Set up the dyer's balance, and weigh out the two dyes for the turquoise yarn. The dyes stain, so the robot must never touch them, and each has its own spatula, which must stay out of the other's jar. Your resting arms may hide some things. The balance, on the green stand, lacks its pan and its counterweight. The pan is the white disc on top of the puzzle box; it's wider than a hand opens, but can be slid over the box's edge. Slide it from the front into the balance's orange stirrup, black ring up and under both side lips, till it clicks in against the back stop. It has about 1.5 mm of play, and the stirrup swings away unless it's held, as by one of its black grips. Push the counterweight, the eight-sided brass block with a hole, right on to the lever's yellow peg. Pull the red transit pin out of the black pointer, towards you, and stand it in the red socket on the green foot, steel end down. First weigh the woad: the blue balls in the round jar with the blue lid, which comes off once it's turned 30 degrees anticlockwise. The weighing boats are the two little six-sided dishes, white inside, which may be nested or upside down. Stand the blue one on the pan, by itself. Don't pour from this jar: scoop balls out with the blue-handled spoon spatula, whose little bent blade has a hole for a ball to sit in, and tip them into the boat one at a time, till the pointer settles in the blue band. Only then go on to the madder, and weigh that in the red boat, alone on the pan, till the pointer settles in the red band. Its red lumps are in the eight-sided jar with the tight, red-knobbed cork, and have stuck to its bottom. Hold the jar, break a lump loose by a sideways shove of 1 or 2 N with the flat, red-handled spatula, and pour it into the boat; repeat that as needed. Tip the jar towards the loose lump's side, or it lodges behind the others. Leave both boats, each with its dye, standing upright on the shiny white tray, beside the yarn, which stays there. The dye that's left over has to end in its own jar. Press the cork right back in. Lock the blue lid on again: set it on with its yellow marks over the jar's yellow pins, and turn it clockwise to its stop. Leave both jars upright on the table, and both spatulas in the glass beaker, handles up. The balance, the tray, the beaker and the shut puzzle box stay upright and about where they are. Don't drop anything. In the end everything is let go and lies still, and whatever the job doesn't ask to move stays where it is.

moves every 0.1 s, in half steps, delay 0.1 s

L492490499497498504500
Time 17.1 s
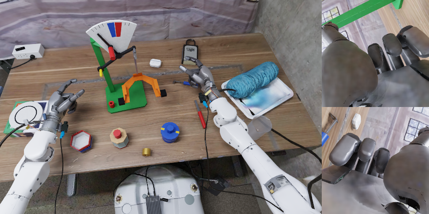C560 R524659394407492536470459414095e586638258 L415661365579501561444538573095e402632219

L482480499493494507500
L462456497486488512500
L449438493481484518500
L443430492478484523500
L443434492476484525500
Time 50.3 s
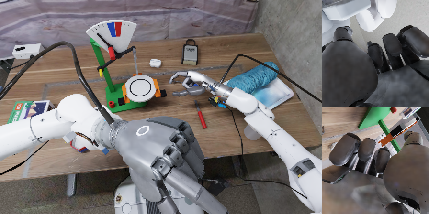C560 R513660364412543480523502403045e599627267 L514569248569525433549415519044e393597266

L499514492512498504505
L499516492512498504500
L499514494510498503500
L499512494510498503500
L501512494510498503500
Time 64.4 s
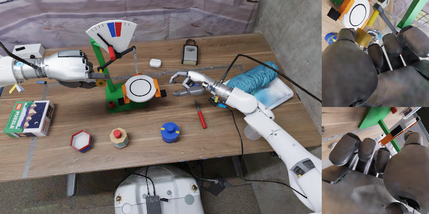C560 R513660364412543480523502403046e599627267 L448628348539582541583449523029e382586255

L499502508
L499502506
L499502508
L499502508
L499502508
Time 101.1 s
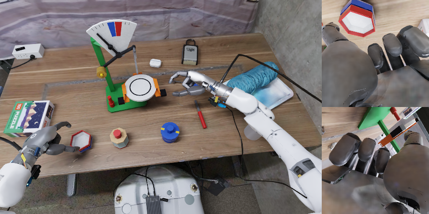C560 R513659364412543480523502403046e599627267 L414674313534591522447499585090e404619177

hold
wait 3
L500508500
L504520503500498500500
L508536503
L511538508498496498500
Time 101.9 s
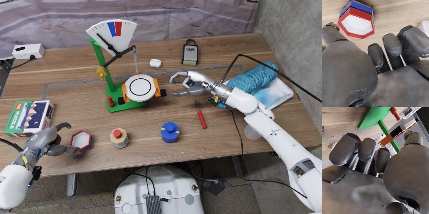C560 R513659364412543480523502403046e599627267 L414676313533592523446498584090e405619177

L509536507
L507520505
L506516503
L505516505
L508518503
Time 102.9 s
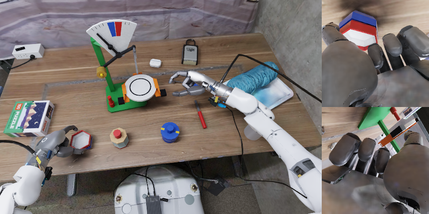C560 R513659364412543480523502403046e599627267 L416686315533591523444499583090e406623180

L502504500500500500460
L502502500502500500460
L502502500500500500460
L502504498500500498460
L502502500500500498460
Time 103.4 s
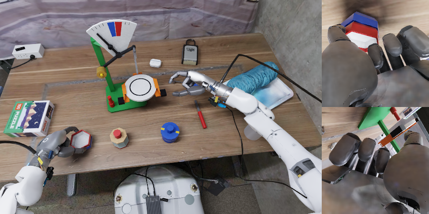C560 R513659364412543480523502403046e599627267 L416687315533591524444499583071e407623180

hold
hold
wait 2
L500492500
L500482500
L502458498
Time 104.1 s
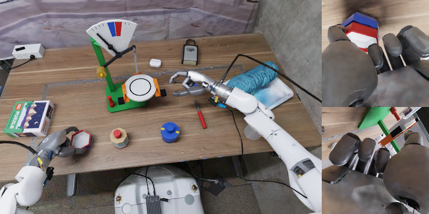C560 R513659364412543480523502403046e599627267 L417686315534591523444499583071e407623179

L505440497
L525428481
L543424468
L559458456
L561490452
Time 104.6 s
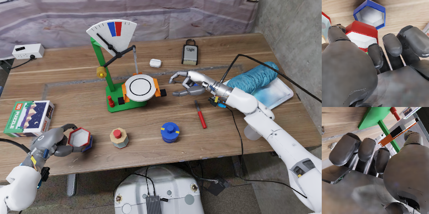C560 R513659364412543480523502403046e599627267 L422672312533591524444499583071e407620174

L559512454
L557530458
L552546461
L546550464
L535550471
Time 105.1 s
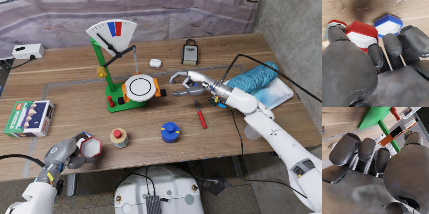C560 R513659364412543480523502403046e599627267 L434676303533591525444498583071e412618167

L525546481
L518542484
L514526490
L507520495
L504520499
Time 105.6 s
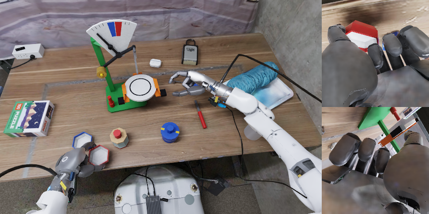C560 R513659364412543480523502403046e599627267 L439685299534591524444499583071e415618166

L502520500
L502514500
L500512502
L500512502
L502514502
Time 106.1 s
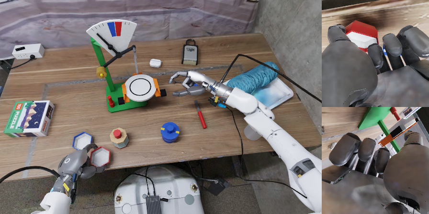C560 R513659364412543480523502403046e599627267 L439689298534591523444499583071e415619166

L502512500
L502508500
hold
L502498502500500500523
L500498502500500502523
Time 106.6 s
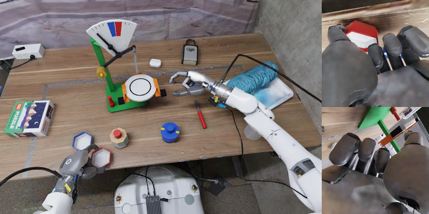C560 R513659364412543480523502403046e599627267 L439691298534591523444500583071e415620167

L500498502500500502519
hold
hold
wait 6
L496488497
L493478495
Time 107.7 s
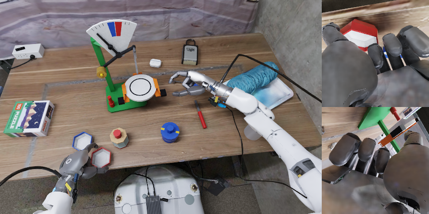C560 R513659364412543480523502403046e599627267 L439691299533591523444499583089e415619167

L483458490
L476446484
L457456506503498496500
L440476526505498491500
L435490533507498493500
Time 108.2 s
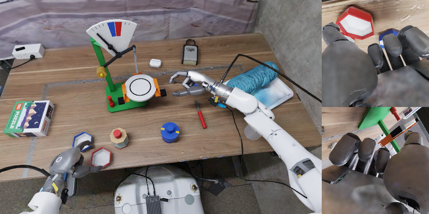C560 R513659364412543480523502403046e599627267 L434682298537590524444501583089e413616164

L430494538507496495505
L438496540507496493505
L442496538507496495500
L451496531505498495500
L467496521
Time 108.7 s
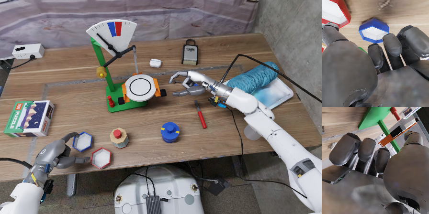C560 R513659364412543480523502403046e599627267 L421681307542586529443500582092e410618169

L471498516504498499500
L478498515
L478500513503498496500
L480498513
L480500511
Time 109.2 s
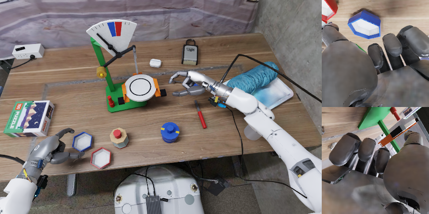C560 R513659364412543480523502403046e599627267 L416680310544584531442500582092e409620172

L482498510502498498500
L484498510
L487498508502498498500
L491498507
L493498503
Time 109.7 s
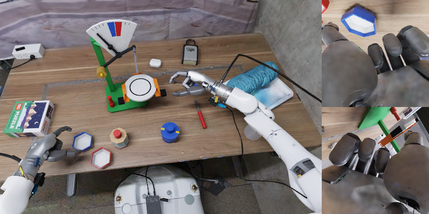C560 R513659364412543480523502403046e599627267 L413680312545583532442500581092e408620174

L496498501
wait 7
L502510502500504498500
L503520505500506498500
L505534509498506500500
L511536510498508500500
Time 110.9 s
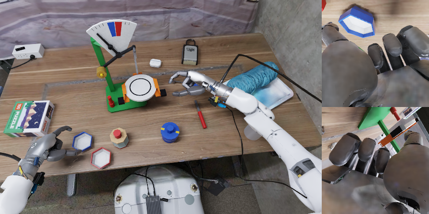C560 R513659364412543480523502403046e599627267 L413682313546583532444500583092e407621176

L511532510500508500500
L507518507
L507516505
L507516505
L510518503
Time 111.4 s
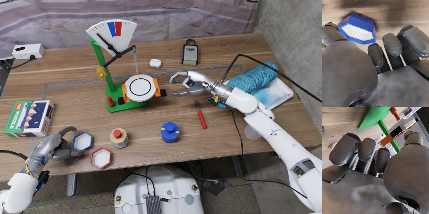C560 R513659364412543480523502403046e599627267 L414688315548583530447500585092e406623179

L510516503
L508514503
L508514503
L508514503
L508510501500500498460
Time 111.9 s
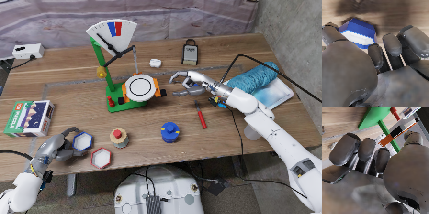C560 R513659364412543480523502403046e599627267 L416691316548583530447500585092e407624181

L504506501500500498460
L502502500500500500460
L502502500498500500460
L502502498498500500460
L502502498500500500460
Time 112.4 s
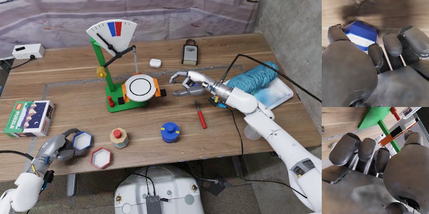C560 R513659364412543480523502403046e599627267 L416692316548582530447500585071e407625181

hold
L502502498
L502504498
L502504498
L502502498
L502502498
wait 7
L502492498
L502484498
L502460500
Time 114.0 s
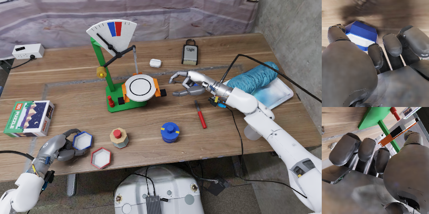C560 R513659364412543480523502403046e599627267 L417692316548582530447500585071e407624181

L500438502
L520420501
L539414497502498500490
L561410495504498499490
L572410494505498497490
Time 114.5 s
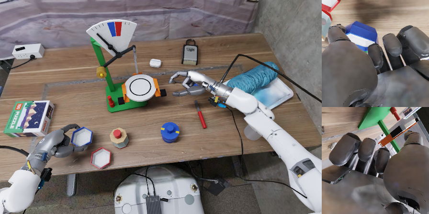C560 R513659364412543480523502403046e599627267 L422677315548582530446501584071e408622177

L580416505505498497490
L584424518505496497490
L580438532503498496490
L573450541505500495490e493530551
L564456546505500497490
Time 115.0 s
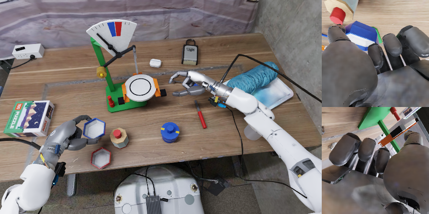C560 R513659364412543480523502403046e599627267 L439661318549581533443501582071e411625178

L562462547504498499490
L565462552
L567464552505500497490
L544472535
L543476538
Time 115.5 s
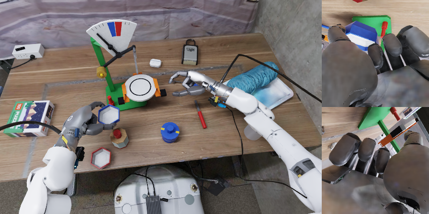C560 R513659364412543480523502403046e599627267 L453654328549580536441500581071e410633194

L544480549502498498490
L553478556
L554482560505500497490
L549488566
L544492561503500496490
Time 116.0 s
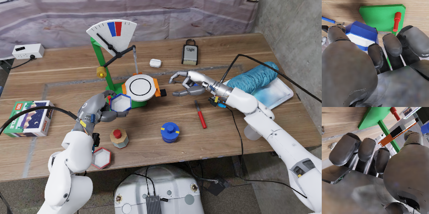C560 R513659364412543480523502403046e599627267 L463651339549579537440500580071e414639210

L539496564502498498490
L537500568
L535502566502498498490
L529502563
L522504556
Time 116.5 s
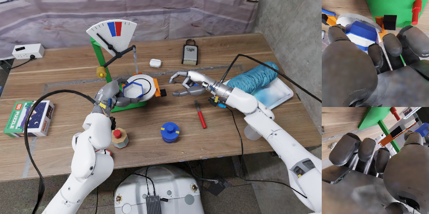C560 R513659364412543480523502403046e599627267 L472653354550577539438501579071e421642226

L519502547504500499490
L511500534
L508506525
L505506523
L507506521
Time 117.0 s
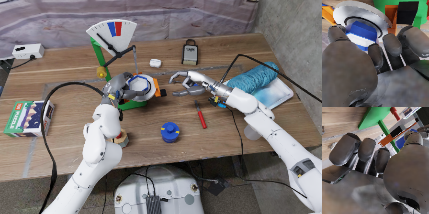C560 R513659364412543480523502403046e599627267 L476654362551576540438500579071e426643233

L503504519
L502502512
L501502510
L501506510
L500508512
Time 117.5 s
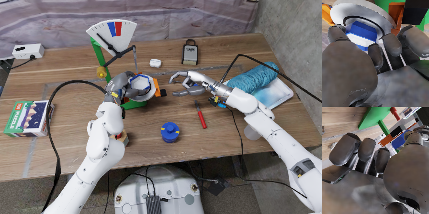C560 R513659364412543480523502403046e599627267 L477656365551576540438500579071e428643234

L501506510
L499502508
L497498506
L497496504500498500526
L497496504500498500526
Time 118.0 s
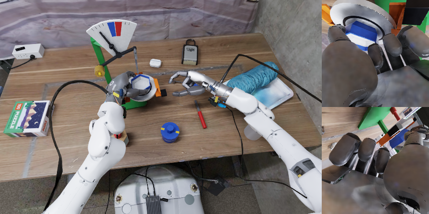C560 R513659364412543480523502403046e599627267 L478658366551576540438500579071e428643235

L497496504500500500521
L497496504500500500505
L497496504
L495496503
L497498504
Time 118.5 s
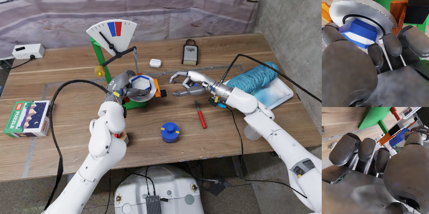C560 R513659364412543480523502403046e599627267 L478658366550577540438500578091e429643235

L497498504
L497498504
L498496502
L498496502
L498498502
L498498502
